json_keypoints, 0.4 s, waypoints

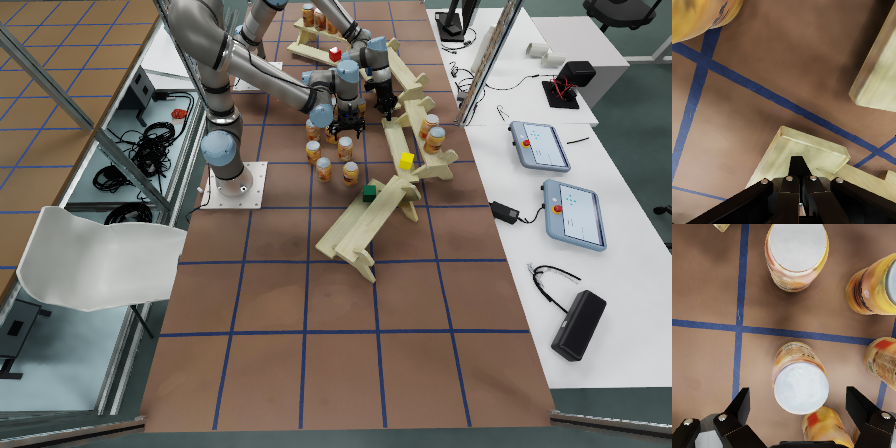R 468 -204 101, 0 0 -100, -99 -12 0, 88. L 669 -29 58, 26 -39 -88, 84 54 1, 0. Camera 428 -1130 1005, -1 49 -87, 100 0 -1
{"right": {"points": [467.5, -204.0, 221.3, 521.3, -197.6, 101.3, 413.9, -210.7, 101.2]}, "left": {"points": [638.2, 17.8, 163.8, 677.4, -23.7, 57.8, 660.4, -34.4, 57.6]}}

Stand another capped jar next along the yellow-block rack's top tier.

{"right": {"points": [463.3, -205.5, 174.6, 517.1, -199.0, 54.6, 409.5, -212.1, 54.6]}, "left": {"points": [637.6, 18.4, 162.2, 676.3, -22.8, 55.8, 659.2, -33.6, 55.7]}}
